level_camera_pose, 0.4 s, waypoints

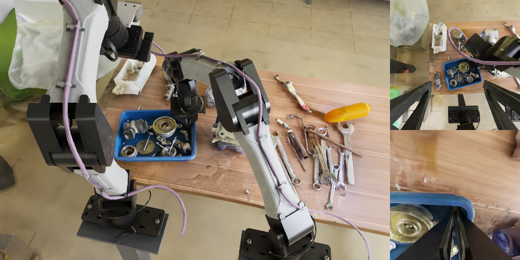R -19 813 675, 1 100 -1, 100 -1 4, 7. L -157 508 635, 12 88 46, 97 0 -24, 90. Camera 829, 0 78 62, 100 0 0
R495703419501600499600499504007 L461627409512588546597500476090

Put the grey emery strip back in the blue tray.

R494703419500600499600500504003
